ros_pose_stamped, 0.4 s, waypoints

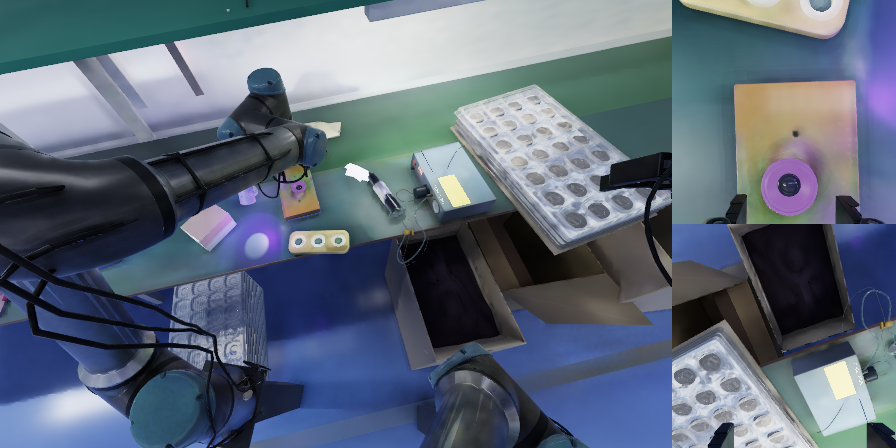R 376 -370 404, 47 3 -88, 2 100 5, 88. L 612 250 99, 1 0 -100, -34 94 0, 62. Camera 77 -6 749, 49 14 -86, 14 -99 -8
right_pose: {position: {x: 0.3763, y: -0.3703, z: 0.4045}, orientation: {x: 0.015, y: 0.971, z: 0.020, w: 0.239}}
right_gripper: {position: 0.0876}
left_pose: {position: {x: 0.6121, y: 0.2501, z: 0.0993}, orientation: {x: -0.173, y: 0.985, z: -0.002, w: 0.004}}
left_gripper: {position: 0.0622}

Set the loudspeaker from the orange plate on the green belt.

left_pose: {position: {x: 0.6108, y: 0.2488, z: 0.0503}, orientation: {x: -0.173, y: 0.985, z: 0.000, w: 0.002}}
left_gripper: {position: 0.0620}
